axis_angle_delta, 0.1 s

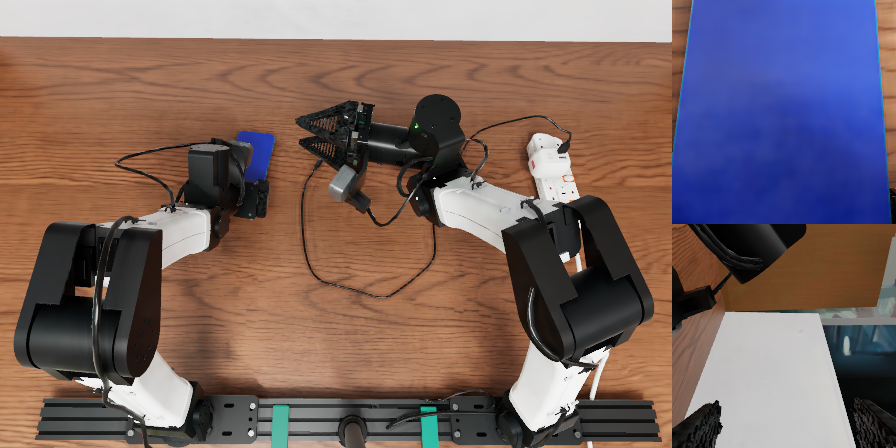R 403 71 222, 17 99 0, -2 0 100, 54. L 409 209 14, 59 -10 -80, -17 -99 0, 76. Camera 68 31 781, 33 0 -95, 0 -100 0

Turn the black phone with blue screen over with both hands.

right position: 0.3 0.0 -1.4; rotation: -0.29 0.93 -0.24 2.1; gripper: 5.5
left position: -0.7 0.2 -1.9; rotation: -0.19 0.95 -0.23 2.2; gripper: 7.0
